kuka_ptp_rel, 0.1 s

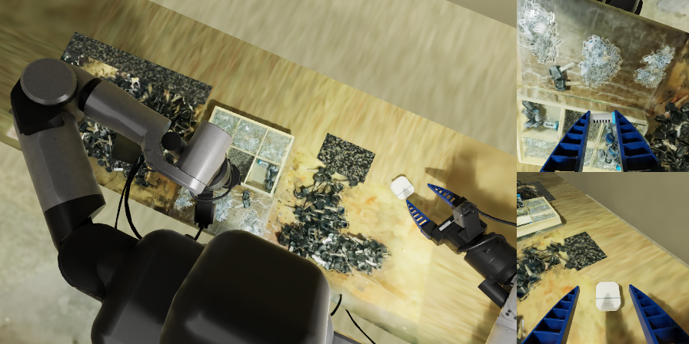R joints -4 -62 -3 -78 56 -69 1, 389 -324 94, 44 76 -47, 86 -50 0, 64. L joints -81 68 -79 -141 -101 -78 -22, 222 148 80, 0 0 -100, -33 95 0, 30. Camera 137 -3 1020, 15 7 -99, 41 -91 0

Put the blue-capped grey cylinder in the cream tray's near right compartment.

R: GRIP(64.5)
L: PTP_REL {A1 -2.05, A2 -2.05, A3 -1.19, A4 2.41, A5 0.98, A6 0.43, A7 -7.85}
L: GRIP(0.0)
